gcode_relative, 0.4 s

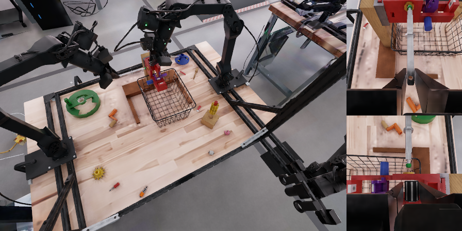R 106 -79 256, 13 39 -91, 99 -4 12, 19. L 114 89 243, -1 -60 -80, -100 4 -2, 10. Camera -445 102 774, 44 -23 -87, -46 -89 1

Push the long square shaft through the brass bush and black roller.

T1 G91 G1 X1.5 Y1.0 Z-3.3 A3.9 B0.0 C-0.2 S0.0
T2 G91 G1 X0.0 Y0.0 Z0.0 A0.0 B0.0 C0.0 S0.0
